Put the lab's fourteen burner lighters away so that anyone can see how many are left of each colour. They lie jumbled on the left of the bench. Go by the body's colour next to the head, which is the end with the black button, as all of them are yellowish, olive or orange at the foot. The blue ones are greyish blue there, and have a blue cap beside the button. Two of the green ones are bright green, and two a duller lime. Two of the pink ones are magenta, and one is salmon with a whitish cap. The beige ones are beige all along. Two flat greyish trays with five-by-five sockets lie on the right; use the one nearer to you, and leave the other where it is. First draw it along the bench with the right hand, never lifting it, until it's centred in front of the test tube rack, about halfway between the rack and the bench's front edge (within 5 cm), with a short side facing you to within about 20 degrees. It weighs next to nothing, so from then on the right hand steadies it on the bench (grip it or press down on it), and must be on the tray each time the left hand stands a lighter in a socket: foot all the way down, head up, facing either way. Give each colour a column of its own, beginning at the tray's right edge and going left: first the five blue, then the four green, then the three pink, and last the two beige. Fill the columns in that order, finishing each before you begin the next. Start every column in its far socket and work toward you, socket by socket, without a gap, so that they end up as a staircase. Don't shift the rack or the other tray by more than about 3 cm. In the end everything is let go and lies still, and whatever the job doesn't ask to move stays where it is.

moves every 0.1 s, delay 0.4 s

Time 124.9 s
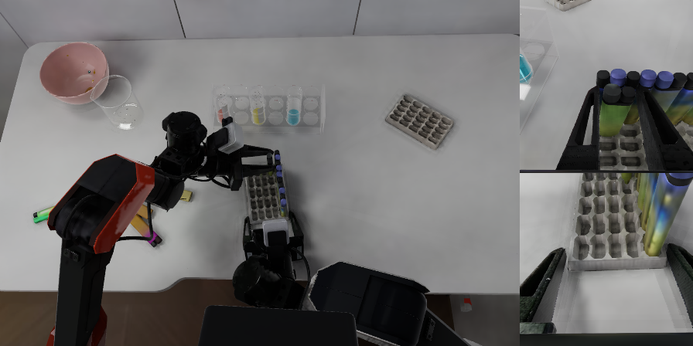C566 R496715319490536593599501510077 L499700342597521509510496401026

L487493499
L481489499
L476488498505496506500
L474490496510493512500
L472489491511494515500
L471488489511495516500
L469489488510496516500
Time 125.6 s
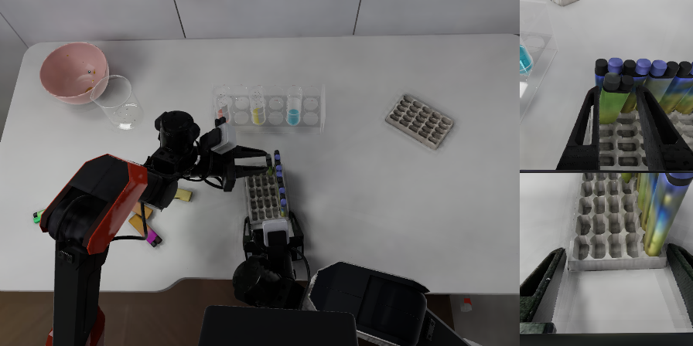C566 R496715319490536593599501510077 L493700342596525510511498401026

L468491487510497516500
L466494487509498517500
L465495486508499517500
L464496487506500518500
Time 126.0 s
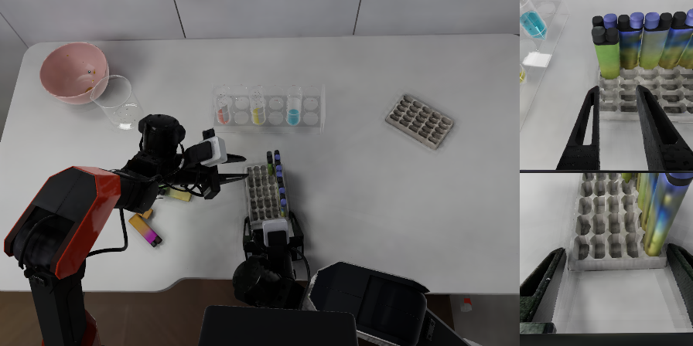C566 R496715319490536593599501510077 L483701338587545520515514402026

L462497488506500518500
L476494494504499510500
L476494495503500510500
L468499493503502515500
